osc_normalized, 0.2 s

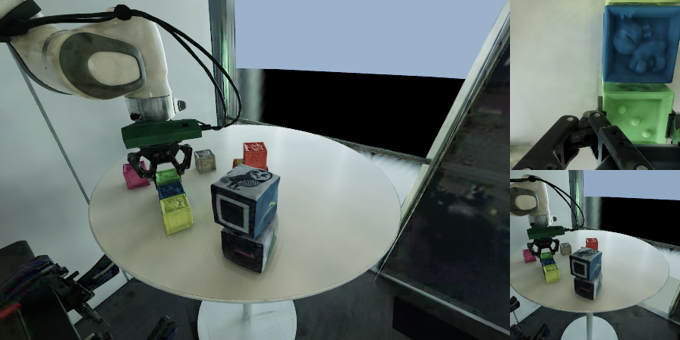R 464 59 38, 1 1 -100, -90 44 0, 50. Camera 237 -361 324, 72 48 -49, 57 -82 3

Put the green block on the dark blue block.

[0.013, 0.015, 0.173, 0.000, 0.000, 0.000, 0.78]
